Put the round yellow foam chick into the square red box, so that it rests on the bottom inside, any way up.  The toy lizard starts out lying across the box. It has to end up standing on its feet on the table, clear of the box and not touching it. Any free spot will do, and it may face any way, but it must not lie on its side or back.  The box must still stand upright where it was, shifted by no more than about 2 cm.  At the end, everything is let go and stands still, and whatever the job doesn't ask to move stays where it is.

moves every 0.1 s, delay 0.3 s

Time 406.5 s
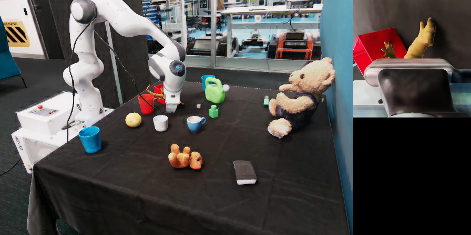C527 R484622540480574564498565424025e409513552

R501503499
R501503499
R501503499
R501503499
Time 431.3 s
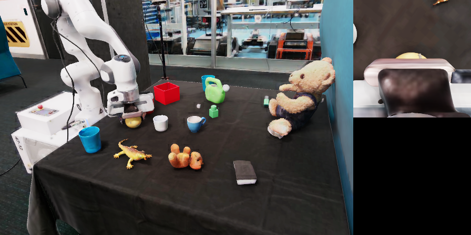C527 R445628495498600502403498475074e379505558

R504495499498500498500
R504496498498500498500
R504497498498500498500
R504496498498500498500
R504495498498500498500
R504495498498500498500
R504494498498500498500
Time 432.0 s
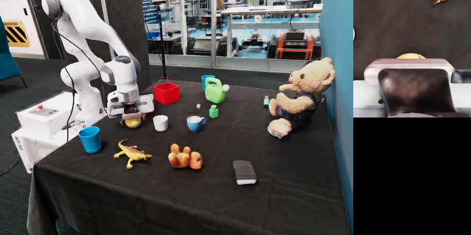C527 R445629494497600502403498475074e380505557

R504494498498500498500
R504494499498500498500
R504494499498500498500
R504494499498500498500
R504494499498500498500
R504494499
R503494499
R503495500
R502495501
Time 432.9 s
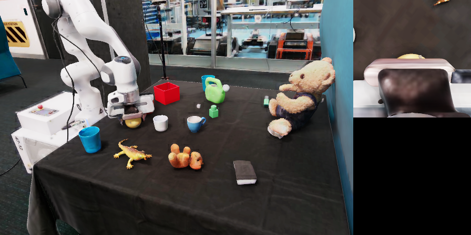C527 R445629494498600501403498475074e380505557

R501496502
R501496502
R501496502
R501496502
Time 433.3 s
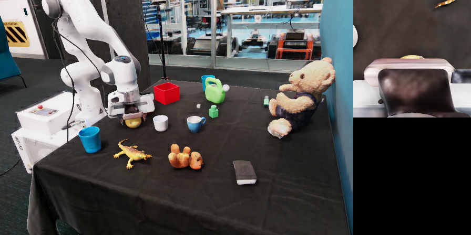C527 R446628494499600500403499475074e380505557

R501496502
R501496502
R500496502
R500497502
R500497502
R500497502
R500497502500500499495
R500497502500500499495
R499497502500500499491
R499497502500500499491
R499497502500500499491
R499497502500500499491
R499497502500500499491
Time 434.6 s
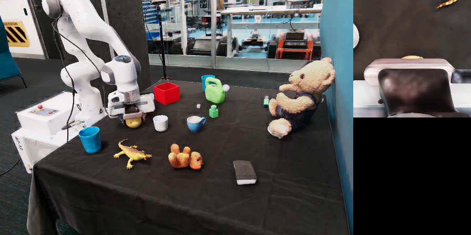C527 R446628494499600500403499475065e380505557

R499497502500500499491
R499497502500500500495
R499498502500500500495
R498499503500500500495
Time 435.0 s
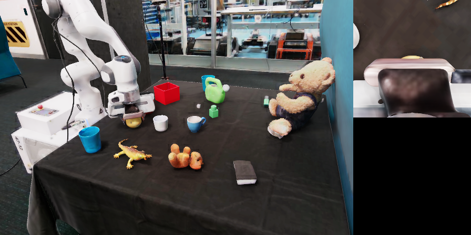C527 R446628493499600500403499475061e380505557

R498500503500500500506
R498501503
R497501503
R497501503
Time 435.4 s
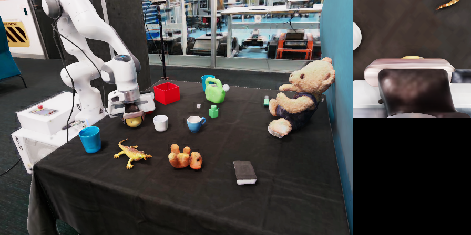C527 R446627493500600500403500475061e379505558

R497501503
R497501503
R497501503
R497501503
R498500502
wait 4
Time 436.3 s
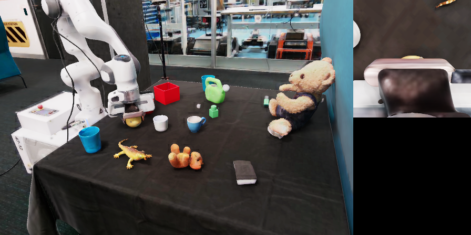C527 R446627494500600500403500475061e379505558

hold
R499491499
R499481499
R499459499
R498439499
R502422506500502501500
R505412512499503502500
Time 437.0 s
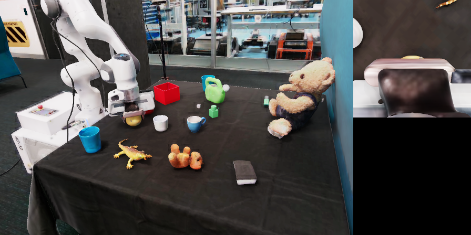C527 R446624495501600500403501475061e375505561

R515425533499506502500
R524442550499507502500
R533467565499509503500
R539485574500511502500
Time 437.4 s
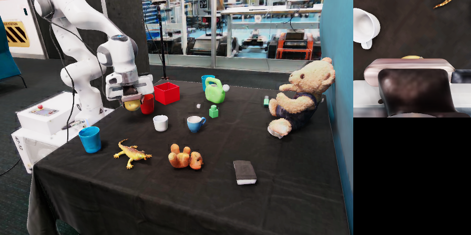C527 R448602499502600501403502476061e364505569

R542497578501512502500
R541502579502513502500
R540502579503513502500
R540501578503514502500
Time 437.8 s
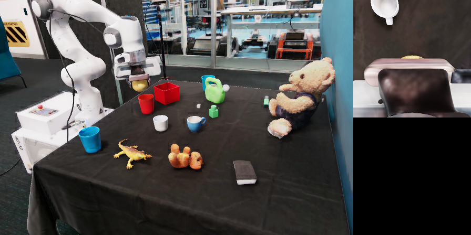C527 R459593520501600498401501485061e357507576

R541501575502513501500
R543502572502513501500
R543510563503512501500
R543520556504511502500
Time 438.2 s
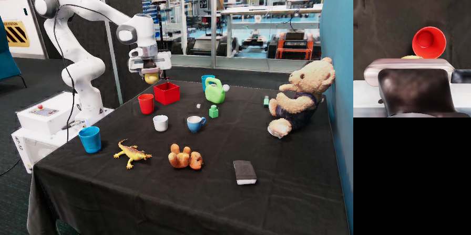C527 R468594544501600498400501498061e358507578

R536533537504509502500
R529543523505507502500
R523543511505505502500
R517540506505504502500
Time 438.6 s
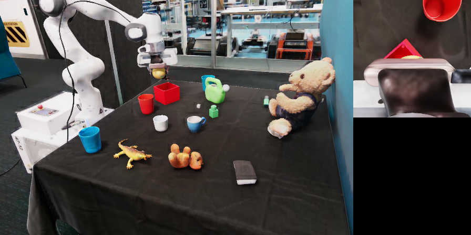C527 R476596562502600496400502509061e362506579

R513531504504503502500
R510523504503502502500
R509514504
R509509504
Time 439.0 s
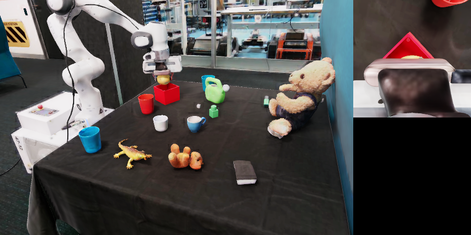C527 R479607563501600498401501512061e370505576

R509507504
R509506504
R509506504
R509506503
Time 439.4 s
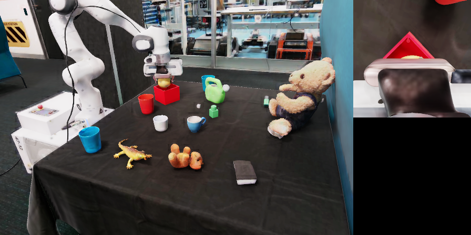C527 R479609564500600499401500512061e373505575

R509506503
R509506503
R509506503
R509506503
R508506503
R508505503
R507502502
R506500502
R505498502
R504498501
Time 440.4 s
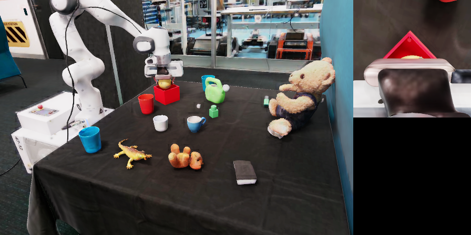C527 R480611564499600500401500513061e375505574

R504498501
R504498501
R504498501
R504498501
R503498501
R502499501
hold
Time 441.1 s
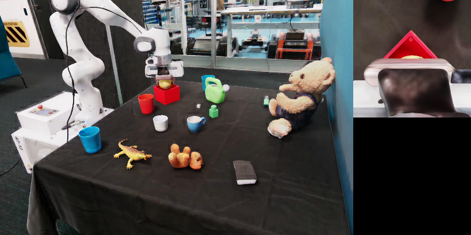C527 R481611564500600500401500513061e376505574

hold
hold
hold
hold
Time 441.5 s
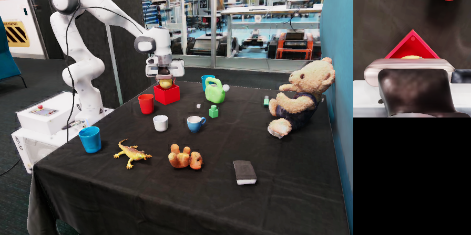C527 R481611564500600500401500513061e377505574

R499500501
R498501501
R498505501
R498509501
R498515501
R499519501
R499523500
R499526499
R498524498
R497520497
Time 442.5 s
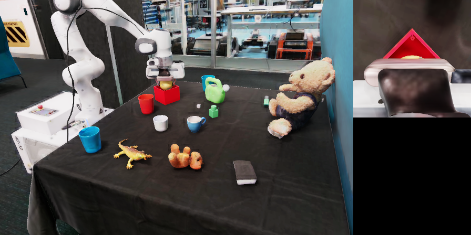C527 R482614565498600502401498513061e379505573

R496515496
R496511496497499498500
R495507496497499498500
R495504496497499498500
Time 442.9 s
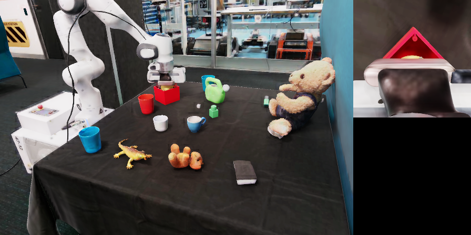C527 R482620566498600503401497514061e384505571

R495503495497499498500
R495503495497499498500
R495503495497499498500
R495503495497499498500
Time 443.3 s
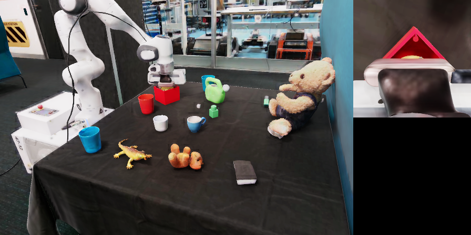C527 R482621566498600503401498514061e385505571

R495503495497499498500
R495502496
R495500497
R497498498
R498497498
R498496498
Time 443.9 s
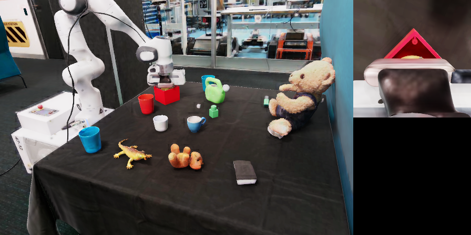C527 R482623565499600501401499513061e385505571

R498496498
R498496498
R498496498
R498496498
R498496498
R498496499
R498497499
R498497500
R498498500
R498499500
hold
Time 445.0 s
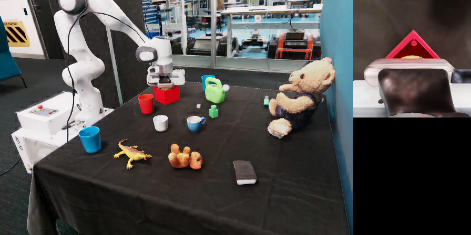C527 R481622565500600501401500513061e384505571

hold
hold
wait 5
R500500500500500501514
R500500500500500501511
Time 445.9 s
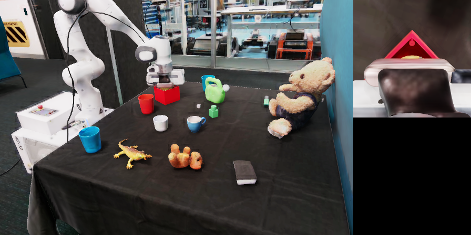C527 R481622565500600500401500513061e384505571

R500500500500500501505
hold
hold
hold
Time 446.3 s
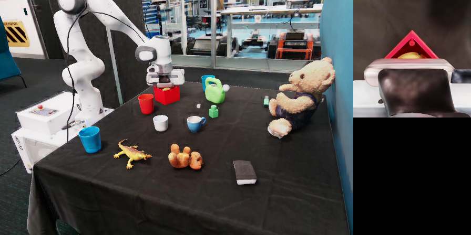C527 R481622565500600500401500513072e384505571

hold
hold
hold
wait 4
R502495500
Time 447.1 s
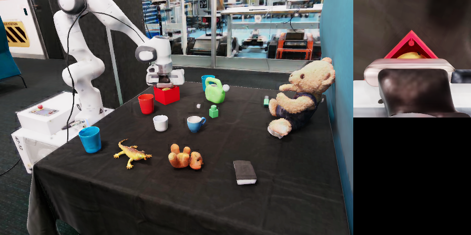C527 R481622565499600500401499513072e383505571

R503490500
R503480500
R503470500
R502457500
R502447500
R501444500
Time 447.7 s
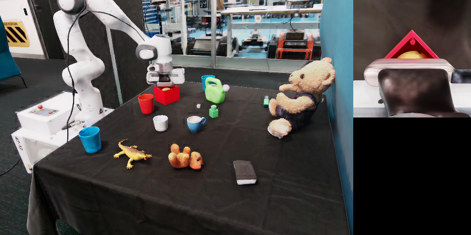C527 R481619565498600500401498513072e381505572

R500444500502500498500
R500457501503500498500
R500470502504500498500
R501485504504499498500
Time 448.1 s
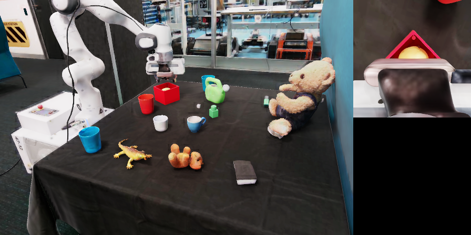C527 R482603564498600497401498513072e374505575

R502495504505499499500
R502500504505499499500
R503501504505499499500
R503501504505499499500
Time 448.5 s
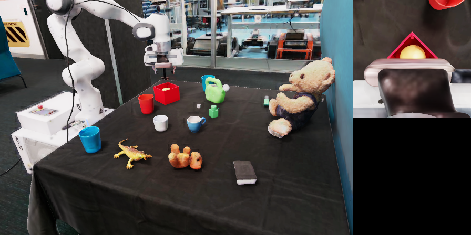C527 R481595563499600496401500514072e368505577

R503501504505499499500
R503501504505499499500
R503501504505499499500
R503501504504498499500
R502501503503498499500
R502501503502498500500
R502501503
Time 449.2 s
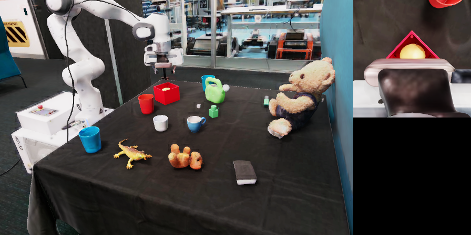C527 R481595564499600498401499515072e368505577

R502501503
R502501503
R502501503
R502501502
R502501501
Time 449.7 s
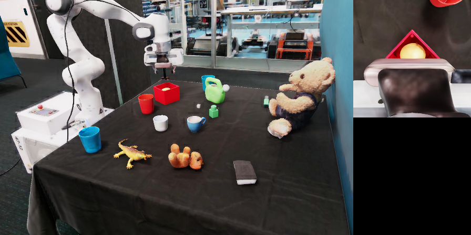C527 R481595564499600499401499514072e368505577

R502502501
R502502500
R502502500
R502502500
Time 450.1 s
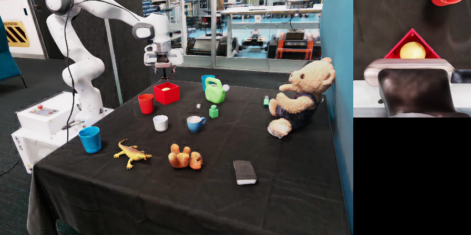C527 R481595564500600500401500513072e368505577

R502502500
R502502500
